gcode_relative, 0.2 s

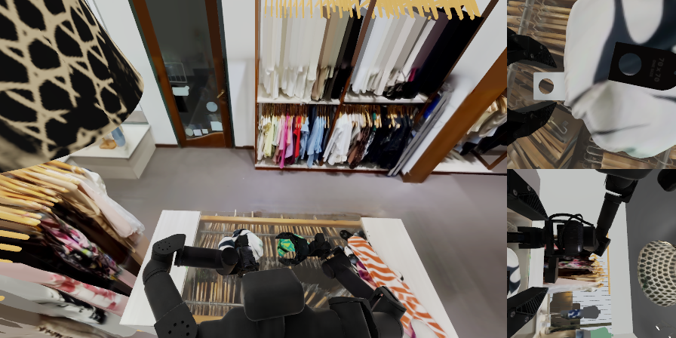R 342 -76 213, 0 98 21, 100 0 0, 101. L 298 54 8, 0 0 -100, 15 -99 0, 57. Camera -53 44 1190, 68 -4 -73, -7 -100 -1

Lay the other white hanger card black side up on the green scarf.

T1 G91 G1 X0.0 Y0.0 Z0.0 A0.0 B0.0 C0.0 S101.5
T2 G91 G1 X-0.6 Y0.7 Z2.2 A0.0 B0.0 C0.0 S31.5
